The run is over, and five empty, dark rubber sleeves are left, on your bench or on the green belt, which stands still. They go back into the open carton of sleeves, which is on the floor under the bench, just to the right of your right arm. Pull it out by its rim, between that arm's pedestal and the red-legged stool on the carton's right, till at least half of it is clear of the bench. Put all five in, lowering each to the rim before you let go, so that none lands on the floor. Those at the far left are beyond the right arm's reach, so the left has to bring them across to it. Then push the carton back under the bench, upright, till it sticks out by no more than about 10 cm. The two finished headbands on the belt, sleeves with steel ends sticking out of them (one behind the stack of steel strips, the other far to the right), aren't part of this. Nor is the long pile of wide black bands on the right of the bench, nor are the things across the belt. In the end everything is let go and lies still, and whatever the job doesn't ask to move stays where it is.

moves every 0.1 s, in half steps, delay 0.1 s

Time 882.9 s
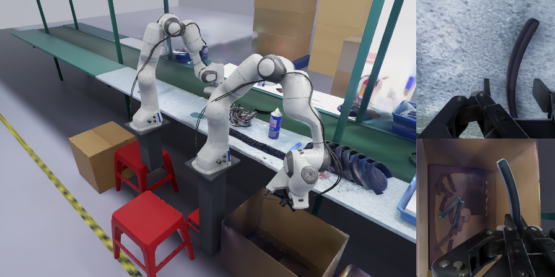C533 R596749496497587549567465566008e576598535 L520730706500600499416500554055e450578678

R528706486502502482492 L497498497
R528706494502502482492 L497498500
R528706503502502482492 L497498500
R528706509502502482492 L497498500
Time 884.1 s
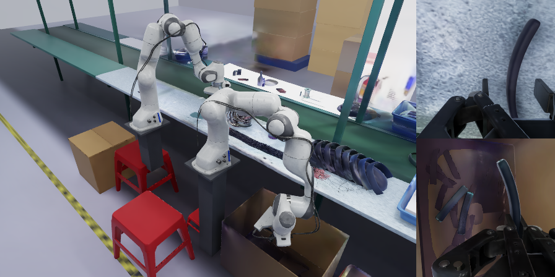C533 R595813499506588548568461562008e586649517 L520730706500600499415501553057e450578678

R531532500501500484492 L497498500
R531524500500500486492
R528520500500500486492
R528516500501500487492
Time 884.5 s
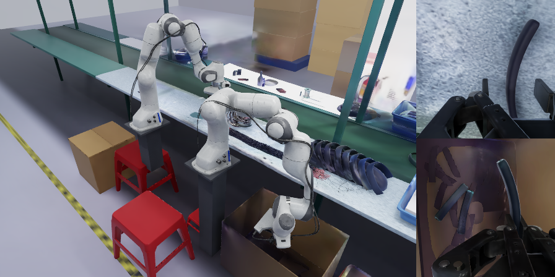C533 R595815499507588548568461562008e585652517 L520730706500600499415501553057e450577678

R527518502501500487540
R525520503501500487540
R521518502503500489540
R517516503501500490540
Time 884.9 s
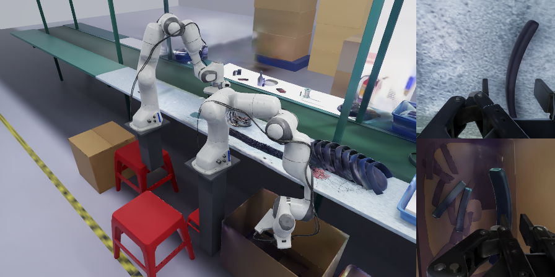C533 R597816499508588548568460562024e585652516 L520730706500600499415501553057e450577678

R516512501501500490540
R517510503501500490531
R517510503501500490521
R513508501501500493512
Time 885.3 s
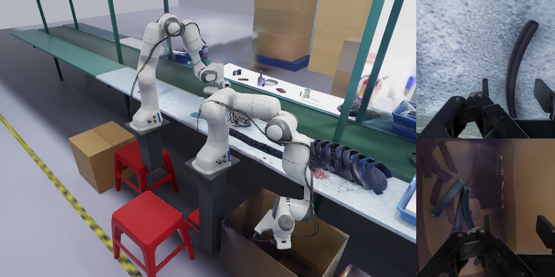C533 R597817499510587548567459562062e584653516 L520730706500600499415501553057e450577678

R508506500
R504504499
hold
hold
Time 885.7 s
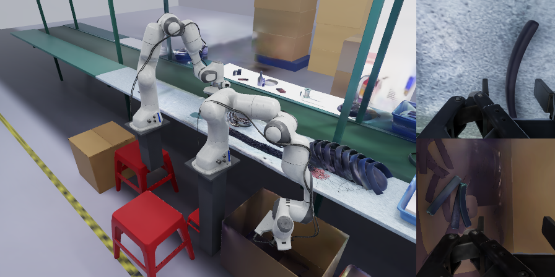C533 R599818499512587548566457562070e584654515 L520730706500600499415501553057e450577678

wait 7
R500480500 L500482500
R500462497 L500464500
R501412490501498504500 L491422514500502500512
R499364484501496507500 L479384524500502503512
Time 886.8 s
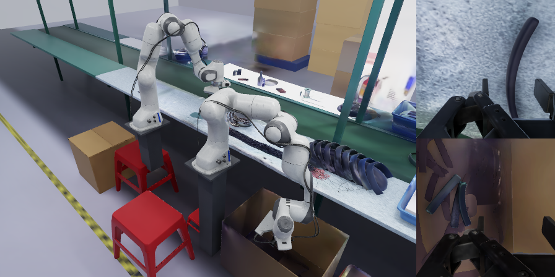C533 R600817499513587548566456562070e584652515 L521728706501600500415501553058e448576678

R496318482501492510500 L452380565500504503512
R494288483503492511500 L429392599500508503500
R492274494503494514500 L405426628500510503500
R487272501504494516500 L393456642499514504500
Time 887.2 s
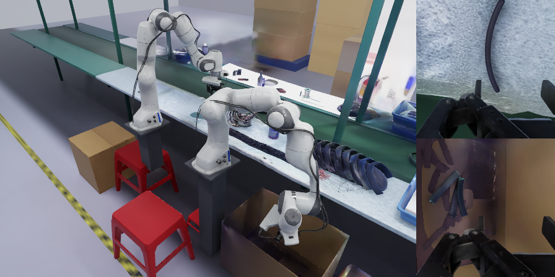C533 R602797493510587548563457565070e585637517 L516712717502600501416501554071e436571678

R483274514504494516500 L389476644497516503500
R482280521504496516500 L390482639497516503500
R481284532504496516500 L386484632497516503500
R481286541504496516500 L385484625497518503500
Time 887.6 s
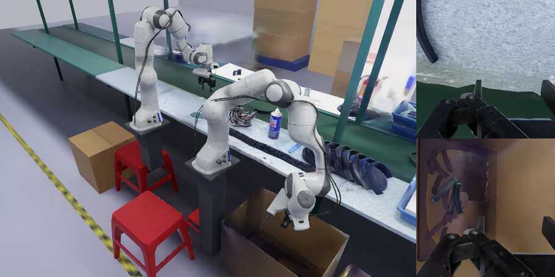C533 R603767490504587549562459567070e581613525 L500708742501600501418500558071e428569682

R483288556503496517500 L379482617497518503500
R484292566501496516500 L376480614496518501500
R484298583499490513500 L369480607496518501500
R484304595497486511500 L364478604496518501500
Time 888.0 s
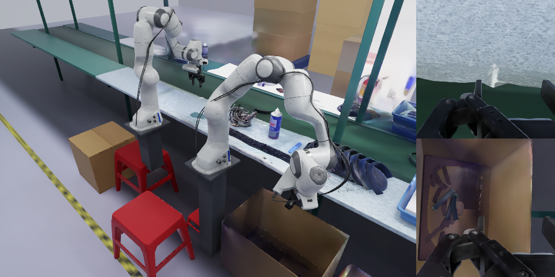C533 R603738494496586550561462570070e571593535 L480707761501600502422500563071e423569685

R482314613491478506500 L358480593496518501500
R484324626487472501500 L354480586496518501500
R482338644484466499500 L350482573496518501500
R481350654483464497500 L346482566494518500500
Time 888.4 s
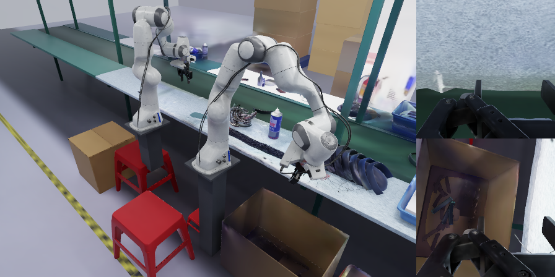C533 R604712508487588545551467579070e553576546 L456705776500600502426499567071e419568688

R479366664484466499500 L341484556494518500500
R479380670486468497500 L337484549494518500500
R478394674484468499500 L336486536494516500500
R477406672484468499500 L334486529496516499500
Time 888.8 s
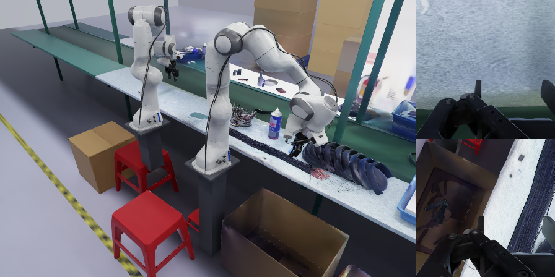C533 R604693532479591537534472590070e528567551 L429704785499600501431499572071e414568690

R477414670483466500500 L333488519496516499500
R475420665483466503500 L333488513496516499500
R472426660482464504500 L340490506496516499500
R472428657480462506500 L347490505496516499500
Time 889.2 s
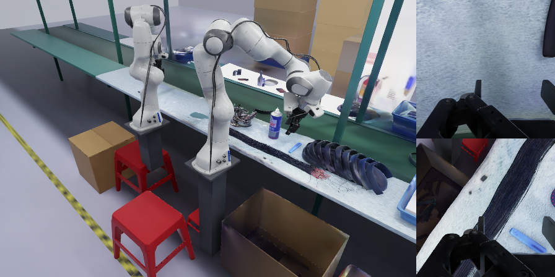C533 R603680560473592528515475596070e513566552 L402703787499600501435498576071e409568690

R470432654480462506500 L385492507496514499500
R472432654482464504500 L417494509496510499500
R471436655483468500500 L459498513496508499500
R467440660486474497500 L486500514496506499500
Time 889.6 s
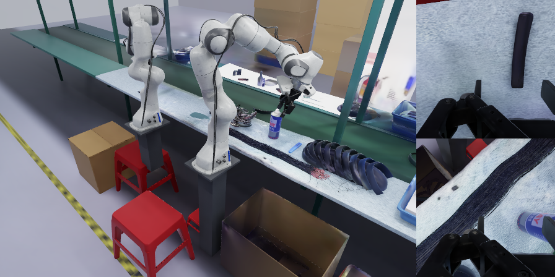C533 R598671587467593515493482598070e510566554 L382702786499600502438498578071e405568690

R454448664489476494500 L499502513494506500500
R444456665490474493500 L501500513494506500500
R430474659489474494500 L503500511496504499500
R419488657489472494500 L503498511496504499500
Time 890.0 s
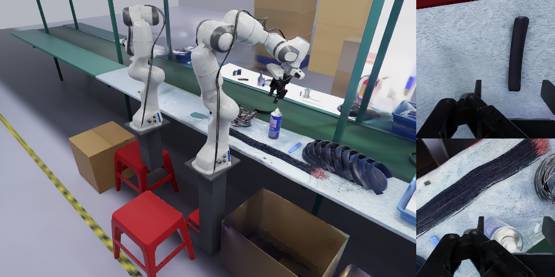C533 R591664613468595505476487596070e510565556 L381702786499600501439498579071e406569691

R412510652487474496500 L504498510
R410526651487474496500 L503500508
R413544651494474491500 L504500504
R414554652500474489500 L504502501
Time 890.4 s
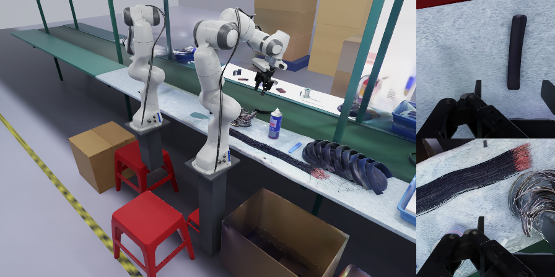C533 R575665636471595495459492591070e511565560 L381702788500600500440500580071e407569693

R412560649506472486500
R410562648510472484500
R406566647511472483500
R405570645511472483500
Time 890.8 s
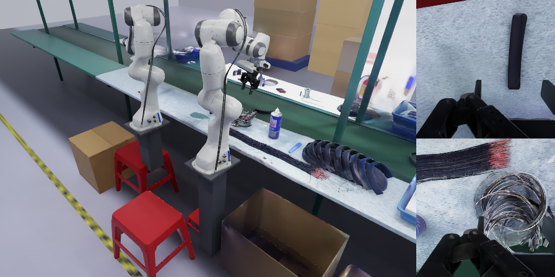C533 R560674658478597494442492581070e515565567 L381702788500600499440500580071e407569694

R403574644509472483500
R406576644507470482500
R409580644506470480500
R407582648507470482500
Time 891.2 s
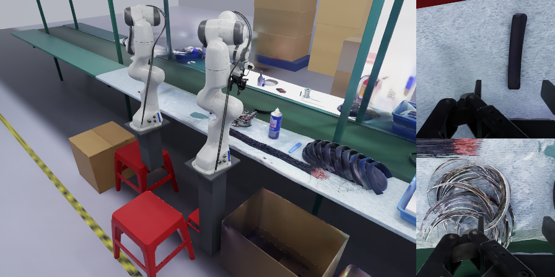C533 R544685677487599497428493569070e519567577 L381702788500600499440500580071e407569694

R410582645506474483500
R413582642506474483500
R434566618504482487500
R451550596504488490500
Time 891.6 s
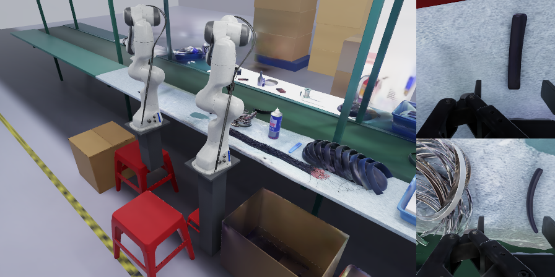C533 R529696695496600498417498556070e526572592 L381702788500600499440500580071e407569694

R477528565503494494500
R497512542503500494500
R506502525503502494500
R507498518503502494500
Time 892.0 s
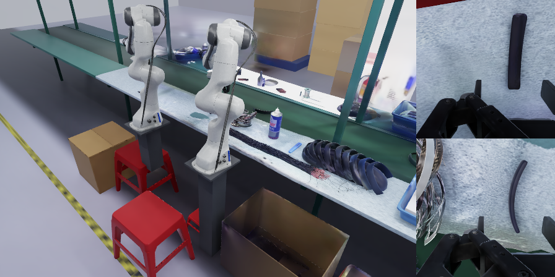C533 R523702703497600498415498552070e529576601 L381702788500600499440500580071e407569694

R507496513501502493500
R506498511501502493500
R503500508501504496500
R500502506
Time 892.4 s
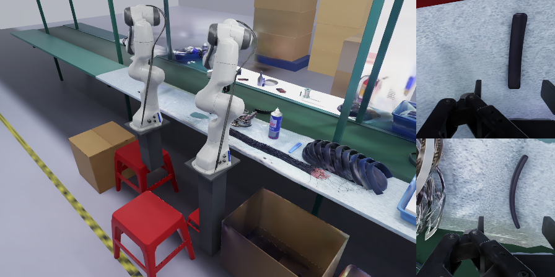C533 R524701705498600499415499552070e529577601 L382702788500600500440500580071e407569693

hold
hold
hold
hold
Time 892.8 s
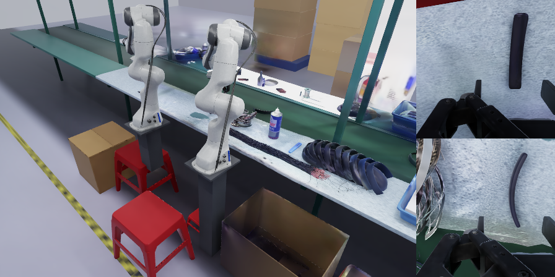C533 R524702705499600499415500553070e529577602 L382702788500600500440500580071e407569693

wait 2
R494514500 L491516506
R487530499 L486532508
R477574500500498500492 L470578515500502500492
R467612498500498500492 L455620525500504503492
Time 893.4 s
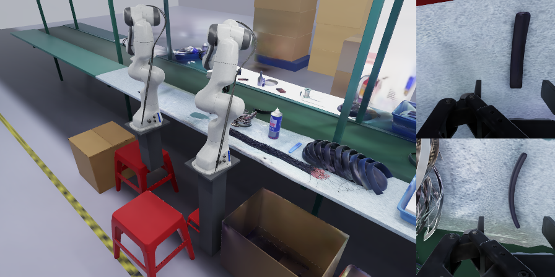C533 R524704706499600499415500553069e529578603 L382703788502600500439501579070e408570695

R473630496500500500494 L455644525499504507494
R480632494 L460652522497504508500
R490604496 L474628523497506508500
R499576499 L481600524497506506500
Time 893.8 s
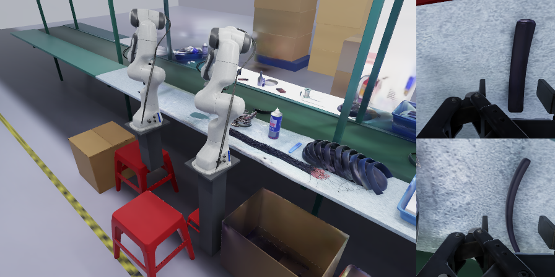C533 R520721705500600499415500553062e531584611 L378720788502600500439501579062e412576708

R501546501 L486570523499504504500
R501526504 L487548524
R500510506 L489532520
R500502506 L490522518
